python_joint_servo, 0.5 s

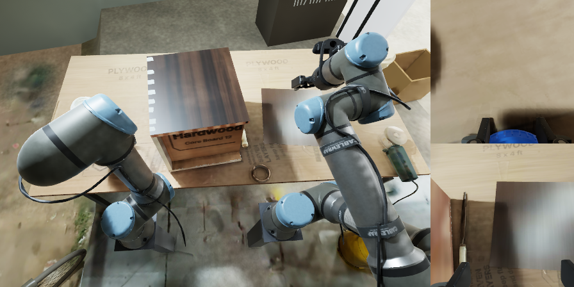R joints -74 -54 -112 -78 83 16, 375 -373 407, 47 -2 -88, -3 -100 0, 88. L joints -48 -96 -138 -30 82 55, 415 448 19, 20 -5 -98, -23 -97 1, 50. Camera -162 -15 1014, 48 -3 -88, -6 -100 0
right.servo_j([-1.287, -0.946, -1.959, -1.353, 1.440, 0.278])
right.gripper.move(0.088)
left.servo_j([-0.831, -1.674, -2.407, -0.520, 1.425, 0.953])
left.gripper.move(0.050)

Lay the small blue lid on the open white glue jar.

left.servo_j([-0.813, -1.655, -2.423, -0.523, 1.423, 0.971])
